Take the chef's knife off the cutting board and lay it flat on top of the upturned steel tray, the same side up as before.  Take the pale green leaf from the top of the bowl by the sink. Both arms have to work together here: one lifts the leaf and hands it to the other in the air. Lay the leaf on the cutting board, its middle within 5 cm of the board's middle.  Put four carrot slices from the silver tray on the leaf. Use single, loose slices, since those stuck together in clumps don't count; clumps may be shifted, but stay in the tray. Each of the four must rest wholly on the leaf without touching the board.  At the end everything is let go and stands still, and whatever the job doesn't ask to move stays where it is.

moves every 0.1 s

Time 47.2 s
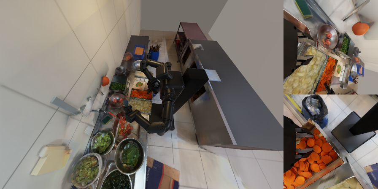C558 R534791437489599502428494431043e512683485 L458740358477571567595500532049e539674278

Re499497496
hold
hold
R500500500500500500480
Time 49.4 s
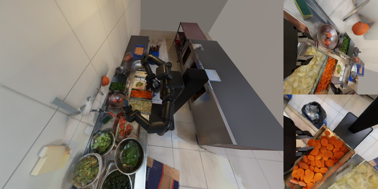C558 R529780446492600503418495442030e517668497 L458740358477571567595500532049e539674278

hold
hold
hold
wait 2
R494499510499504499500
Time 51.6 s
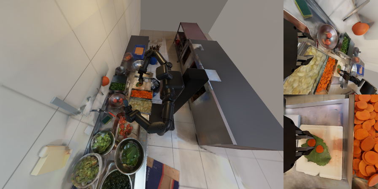C558 R502792491500600499401500510030e540667522 L458740358477571567595500532049e539674278

hold
hold
hold
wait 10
R500500500500500500516
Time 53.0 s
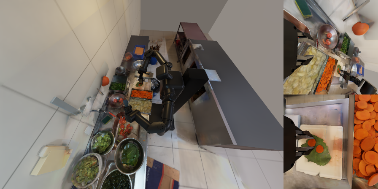C558 R502792491499600499401499510031e540667522 L458740358477571567595500532049e539674278

R500499500500500500516
R500492496500500500512
R501485492
R502473481499501500500
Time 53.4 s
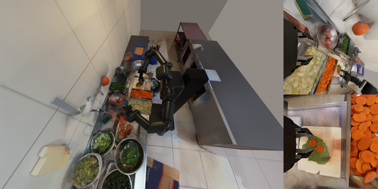C558 R502788489500600500401500511044e541665522 L458740358477571567595500532049e539674278

R503464472498502500500
R502470458496502500500
R503481450494504501500
R506492441493504500500
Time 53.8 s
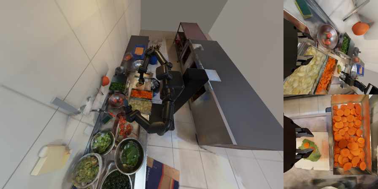C558 R503778472499600493402500518044e539663520 L458740358477571567595500532049e539674278

R509498436493504499500
R510501433493504499500
R511501433493504499500
R510504437494504499500
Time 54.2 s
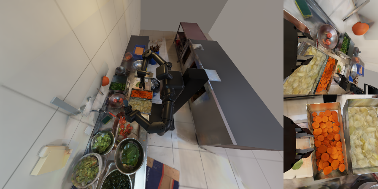C558 R506777446498599484403502525044e528668511 L458740358477571567595500532049e539674278

R509507440495504499500
R507515455497502498500
R506521469
R505518486
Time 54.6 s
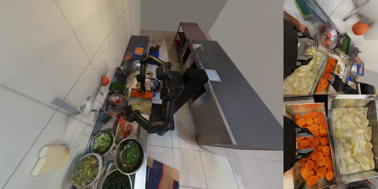C558 R507782431498598481404504528044e520674502 L458740358477571567595500532049e539674278

R504512494
R501506499
R502502499
hold
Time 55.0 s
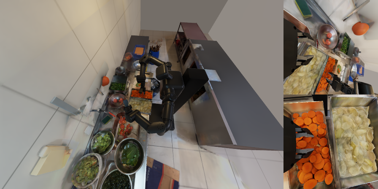C558 R508785430499598481404504528044e519676501 L458740358477571567595500532049e539674278

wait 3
R502505498501499502500
R502508498503499504500
R504511497503500503500
R503513497502500502500
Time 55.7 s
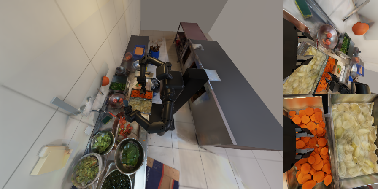C558 R508788429494598484404499528044e518678498 L458740358477571567595500532049e539674278

R501513498
R500511499
R499508500
R500505500
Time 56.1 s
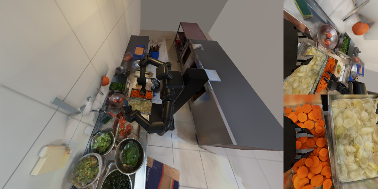C558 R508792428494599484404498528044e517681497 L458740358477571567595500532049e539674278

R500503500
hold
hold
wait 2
R500500500500500500480
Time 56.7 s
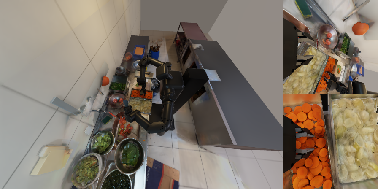C558 R508792428494599484404498528042e517681496 L458740358477571567595500532049e539674278

R500500500500500500480
R500500500500500500486
R501500500501500500492
R501500500501500500492
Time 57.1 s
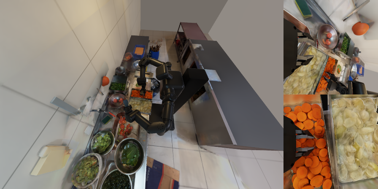C558 R508792428493599484404498528033e517681496 L458740358477571567595500532049e539674278

R501500500500500500492
hold
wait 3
R499494504500501499490
R497486507
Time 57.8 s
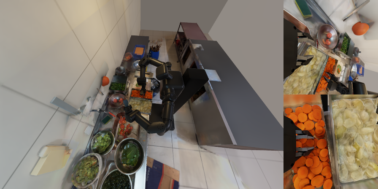C558 R508791429494599485404499528032e517680497 L458740358477571567595500532049e539674278

R492473515501504500490
R488463520501506500490
R480468531503512499490
R476477539504517499490
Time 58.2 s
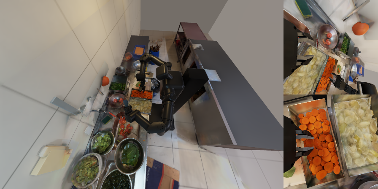C558 R505780439496599488408501540032e522672504 L458740358477571567595500532049e539674278

R472489549505521498490
R472495555505523497490
R471498557505524497490
R471498557505524497490
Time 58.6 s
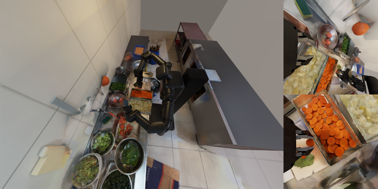C558 R495778461498600496426501567032e527669511 L458740358477571567595500532049e539674278

R473501554505523497490
R475504550505523497490
R480517541503514498490
R483530534502504499490e494512495
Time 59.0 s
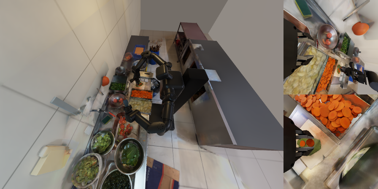C558 R485783479501600501444500583032e528671512 L458740358477571567595500532049e539674278

R493530519e493512493
R497523509
R499513503
R500507501
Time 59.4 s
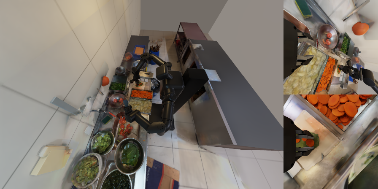C558 R484791483503600502444500583032e526674510 L458740358477571567595500532049e539674278

R498503500
R498501499
hold
hold
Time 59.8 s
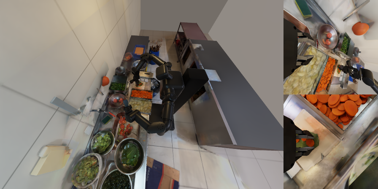C558 R484792483503600502444500583032e526675510 L458740358477571567595500532049e539674278

hold
hold
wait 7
R500499500500500500520
R500499500500500500520
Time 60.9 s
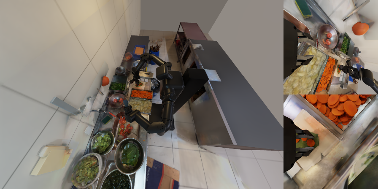C558 R484792483502600502444500583040e526674510 L458740358477571567595500532049e539674278

R500492498500497501516
R501485495500494501505
R501473488501488500500
R500464481501483500500
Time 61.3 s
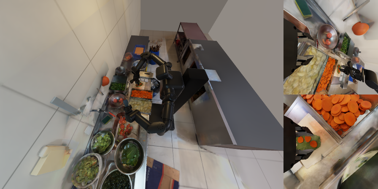C558 R485784480502600503434499575050e526670510 L458740358477571567595500532049e539674278

R498471477502474502500
R499483479503468503500
R504493480503464501500
R503496481503463501500
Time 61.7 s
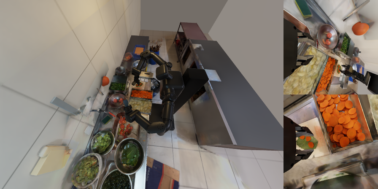C558 R484778471496600506407494538050e524663506 L458740358477571567595500532049e539674278

R503497480504463501500
R504498479504463501500
R504500478504462501500
R504500479504463501500
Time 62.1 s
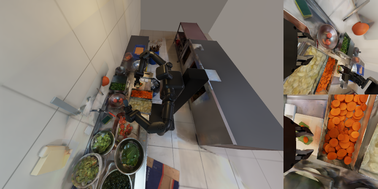C558 R484777462490599507402491484050e521657499 L458740358477571567595500532049e539674278

R504500479504463501500
R503500480504463501500
R503501482504463501500
R503500483504463501500
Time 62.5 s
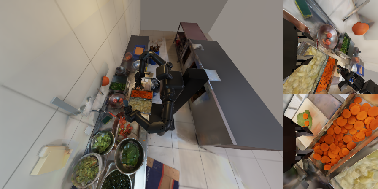C558 R484777452484599504425491434050e518651490 L458740358477571567595500532049e539674278

R503500484504463501500
R502500485504463502500
R500506482503479501500e494506490
R500511478502495500500e492520496
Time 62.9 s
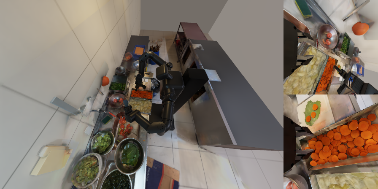C558 R484778445481598502456494410050e515649483 L458740358477571567595500532049e539674278

R502512482
R503510493
R500505500
R500502501e500506507
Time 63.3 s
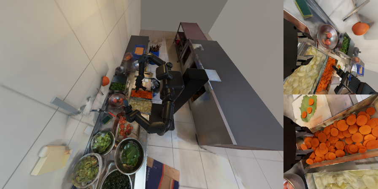C558 R485781441482598502456494410050e514654482 L458740358477571567595500532049e539674278

Re501505507
hold
hold
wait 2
R500505500500500502500
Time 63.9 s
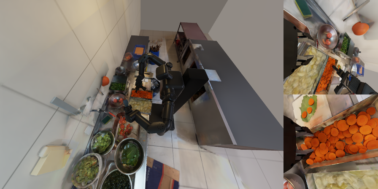C558 R484781442481598502456493411050e514655484 L458740358477571567595500532049e539674278

R498509500500500505500
R500512500500500504500
R501512500500500502500e498517507
R500511501e499518509
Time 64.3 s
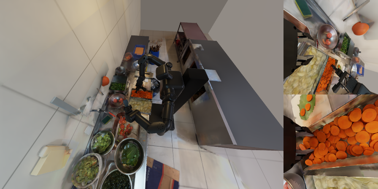C558 R484785442476597502457491410050e513659484 L458740358477571567595500532049e539674278

R499511500
R498507500
R498504500
R498502500e501507505
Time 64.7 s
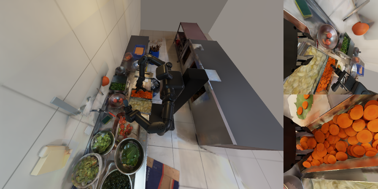C558 R483788442476597502456491411050e513662485 L458740358477571567595500532049e539674278

Re501506505
hold
hold
hold
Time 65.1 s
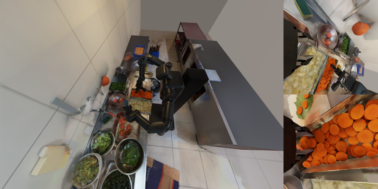C558 R483788442476597502456491411050e513664486 L458740358477571567595500532049e539674278

R499500500500500500480
R500500499500500500480
R500500500500500500485
R501501501501500500493
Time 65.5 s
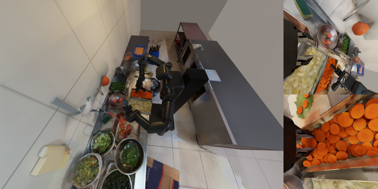C558 R483788441476597502456491411037e513664486 L458740358477571567595500532049e539674278

R501501501501500500494e501505505
R501501501500500500494e501505506
R502501500499500500504
hold
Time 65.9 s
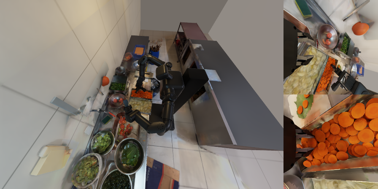C558 R483788442475597501456490411037e513664488 L458740358477571567595500532049e539674278

hold
hold
hold
hold
hold
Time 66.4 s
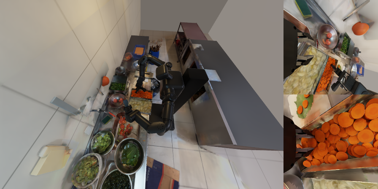C558 R483788442475597501457490410037e513665488 L458740358477571567595500532049e539674278

hold
R501493505500502499500
R501486509500503499500
R499475522499507498500
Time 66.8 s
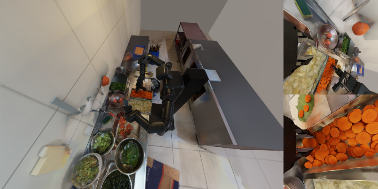C558 R485785445478598502453492412037e516662491 L458740358477571567595500532049e539674278

R500469532498511497500
R500477546496520496500
R501487553495527493500
R503495560495530491500
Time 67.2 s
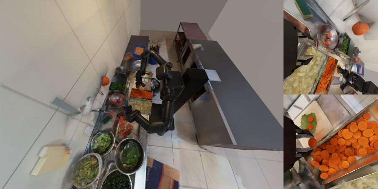C558 R488779463489599502428494430037e526658506 L458740358477571567595500532049e539674278

R500496561495530493500
R502499560495530493500
R502502557494530492500
R500516547496518496500
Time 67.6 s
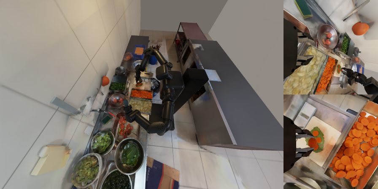C558 R490780486500600497407499464037e538661519 L458740358477571567595500532049e539674278

R498529539499507500500
R502530523
R501524513
R499514503
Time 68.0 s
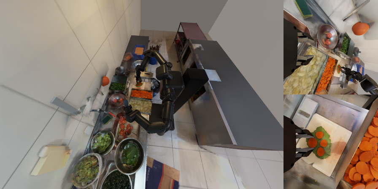C558 R491791495501600496405500468037e538667520 L458740358477571567595500532049e539674278

R497507501
R496501500
R496499500
R496499499
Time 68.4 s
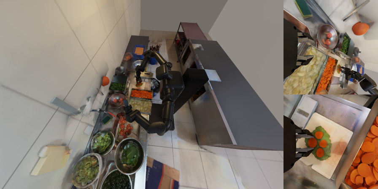C558 R491792495501600496405500468037e537668520 L458740358477571567595500532049e539674278

R496499499
R496498500
R497498500
R498499500
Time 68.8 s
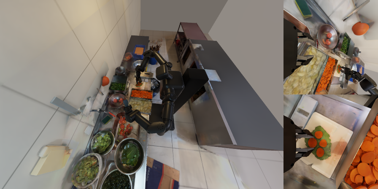C558 R490792494501600496405500467037e537668520 L458740358477571567595500532049e539674278

hold
hold
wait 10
R500499500500500500514
R500499500500500500513
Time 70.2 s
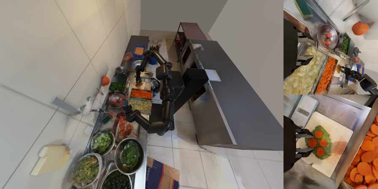C558 R490792495500600496405499467039e537668520 L458740358477571567595500532049e539674278

R500494500500500499510
R501488500
R499476500
R499467502
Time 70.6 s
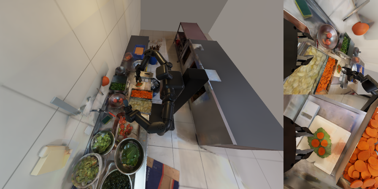C558 R490785495502600496406501467049e540665521 L458740358477571567595500532049e539674278

R495463507501500501500
R493463510502500502500
R492466511
R492470512502500502500
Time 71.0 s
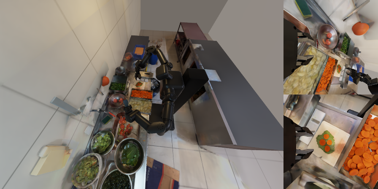C558 R488771499500600499406500467049e546658524 L458740358477571567595500532049e539674278

R494479509
R497486505
R499494502
hold
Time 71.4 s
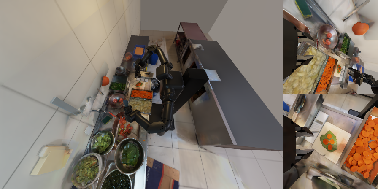C558 R487767501499600500406499467049e548656525 L458740358477571567595500532049e539674278

hold
hold
hold
hold
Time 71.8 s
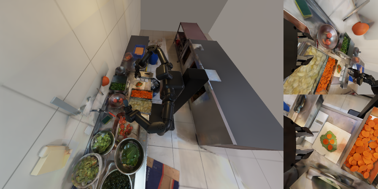C558 R486766501499600500406499467049e548656525 L458740358477571567595500532049e539674278

hold
hold
hold
hold
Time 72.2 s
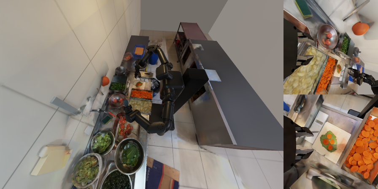C558 R487766501499600500406499467049e548656525 L458740358477571567595500532049e539674278

hold
hold
hold
hold
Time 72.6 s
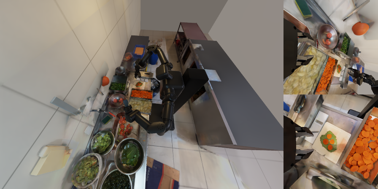C558 R487766501499600500406499467049e548656524 L458740358477571567595500532049e539674278

done
